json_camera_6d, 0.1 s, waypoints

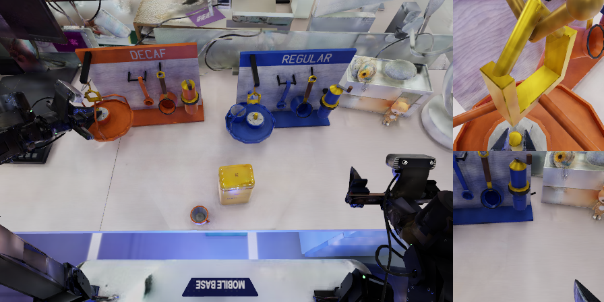R 313 45 563, -1 -59 81, 100 1 2, 87. L -356 -107 730, 54 -40 74, 78 56 -27, 10. Camera 716, 2 -48 -88
{"right": {"position": [0.313, 0.045, 0.563], "rotation": [0.016, -0.808, -0.588, 1.000, 0.006, 0.019], "gripper": 0.087}, "left": {"position": [-0.356, -0.107, 0.730], "rotation": [0.309, -0.724, -0.616, 0.779, 0.564, -0.272], "gripper": 0.010}}

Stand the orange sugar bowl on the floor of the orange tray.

{"right": {"position": [0.313, 0.046, 0.563], "rotation": [0.016, -0.809, -0.587, 1.000, 0.003, 0.023], "gripper": 0.087}, "left": {"position": [-0.356, -0.105, 0.730], "rotation": [0.307, -0.729, -0.612, 0.780, 0.562, -0.277], "gripper": 0.024}}
